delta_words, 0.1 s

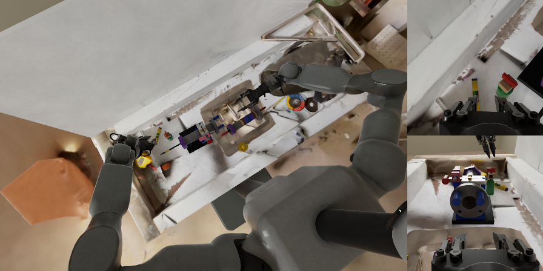R 180 929 330, -77 47 -43, -49 0 87, 46. L -268 910 156, 14 89 44, 94 2 -34, 31. Camera 1069, 0 98 18, 100 0 0

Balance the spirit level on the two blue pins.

R right 3 down 1 away 2 tipaway 0 close 1 L left 19 down 49 away 6 tipaway 2 ccw 4 tipright 1 open 1
